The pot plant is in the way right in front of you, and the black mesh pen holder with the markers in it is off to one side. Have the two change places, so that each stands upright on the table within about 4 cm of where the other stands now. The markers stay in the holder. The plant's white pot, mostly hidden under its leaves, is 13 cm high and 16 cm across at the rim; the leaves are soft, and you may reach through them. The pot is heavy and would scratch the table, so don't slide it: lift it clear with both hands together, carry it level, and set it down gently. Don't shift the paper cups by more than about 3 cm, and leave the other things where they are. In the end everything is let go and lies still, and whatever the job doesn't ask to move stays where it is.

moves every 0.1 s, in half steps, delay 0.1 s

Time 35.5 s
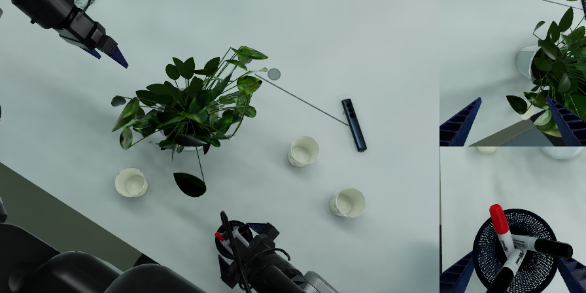C577 R510741248454579541567500574103e582658175 L440700347545588484576452455103e396637299

R520460490
R519456489
R521454488
R521454488
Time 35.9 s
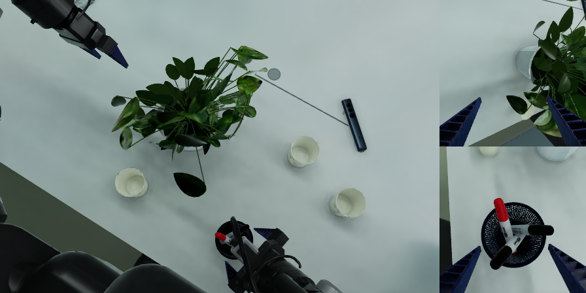C577 R515734244454579541567500574103e585649171 L440700347545588484576452455103e396637299

R525446483
R530438477
R532436476
R531436474
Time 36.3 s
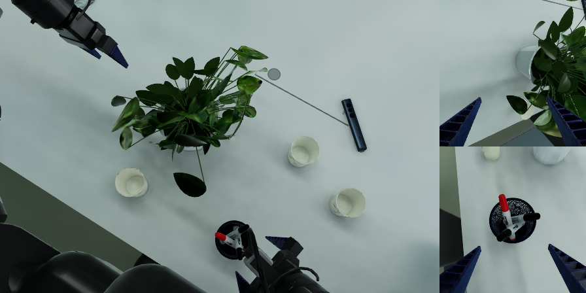C577 R521723239454579541567500574103e588636166 L440700347545588484576452455103e396637299

R516462488
R503486501
R496494505
R498496504
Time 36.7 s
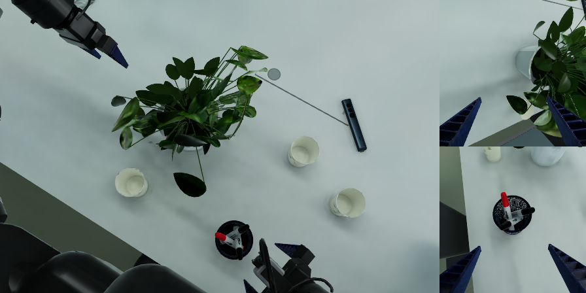C577 R523718237454579541567500574103e588627163 L440700347545588484576452455103e396637299

R498496504
R498496504
R499496503
hold
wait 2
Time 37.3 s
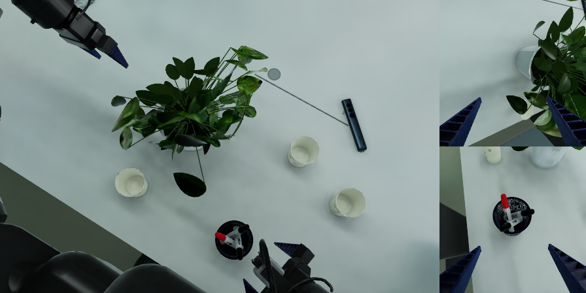C577 R523718237454578542567500574103e588627163 L440700347545588484576452455103e396637299

hold
hold
hold
hold
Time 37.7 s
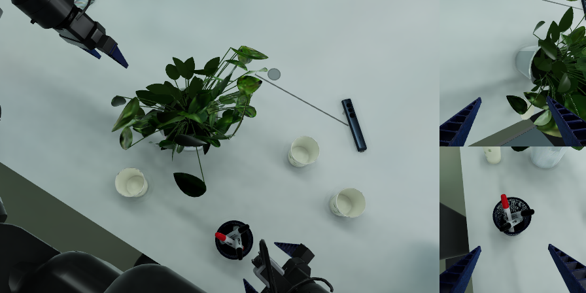C577 R523718237454578542567499574103e588627163 L440700347545588484576452455103e396637299

hold
hold
hold
hold
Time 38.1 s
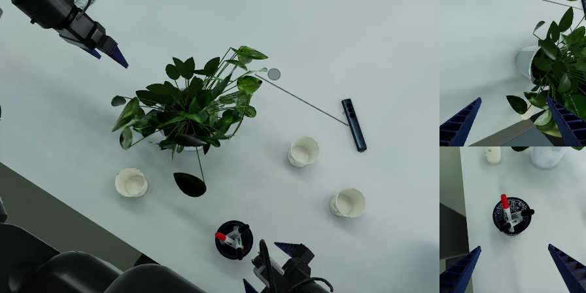C577 R523718237454578542567499574103e588627163 L440700347545588484576452455103e396637299

hold
hold
hold
hold
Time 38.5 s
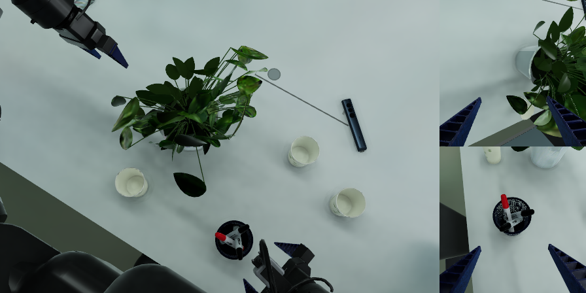C577 R523718237454578542567499574103e588627163 L440700347545588484576452455103e396637299

done
